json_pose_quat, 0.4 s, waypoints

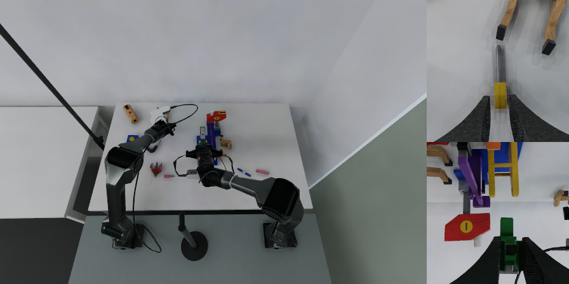R 331 -4 165, 82 9 -57, -8 100 5, 22. L 483 216 38, 47 23 -85, 44 -90 0, 21. Camera -120 -36 980, 50 -1 -87, 0 -100 1
{"right": {"position": [0.331, -0.004, 0.165], "rotation": [0.461, -0.021, 0.886, 0.040], "gripper": 0.022}, "left": {"position": [0.483, 0.216, 0.038], "rotation": [0.060, -0.938, -0.218, -0.264], "gripper": 0.021}}

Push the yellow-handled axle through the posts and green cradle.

{"right": {"gripper": 0.000}, "left": {"position": [0.493, 0.219, 0.017], "rotation": [0.058, -0.937, -0.221, -0.263], "gripper": 0.019}}
